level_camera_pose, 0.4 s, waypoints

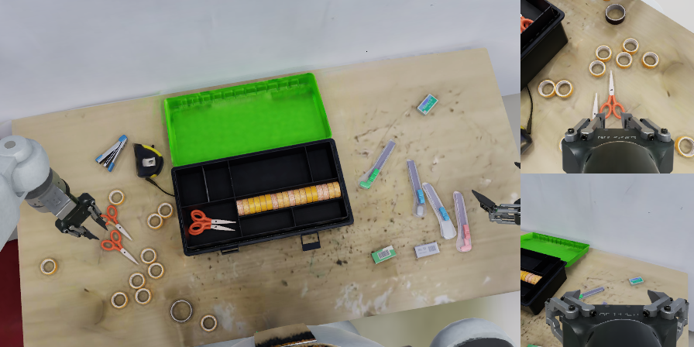R 447 1085 298, -45 57 69, 85 2 53, 102. L -350 1275 221, 28 93 -24, -66 0 -75, 25. Camera 1340, 0 96 27, 100 0 0
R612771324455557569585502553102 L413819305528593476434500425025

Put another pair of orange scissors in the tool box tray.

L418826301529593476434501425031
